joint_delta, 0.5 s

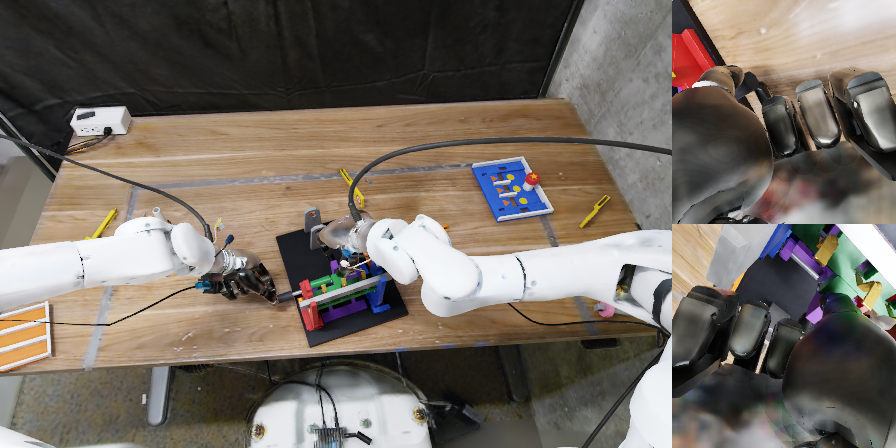R joints 4 -50 -90 -139 -34 -56 39, 437 -2 116, -9 5 -99, -97 -25 8, 17, tips -15 -152 237, -16 -178 238, 3 -143 142, 23 -147 143, 40 -148 124. L joints -32 62 123 -118 -48 35 -8, 411 128 36, -55 -47 -69, 67 24 -70, 15, tips -40 154 229, -41 179 230, -19 151 138, 1 153 133, 18 163 120. Camera 34 36 875, 55 -5 -83, -10 -100 0

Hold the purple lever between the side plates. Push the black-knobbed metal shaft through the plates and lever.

R500500500500500501499483t500501500i500500500m500500500 L503494497503497500502485t500499500i500500500m500500500
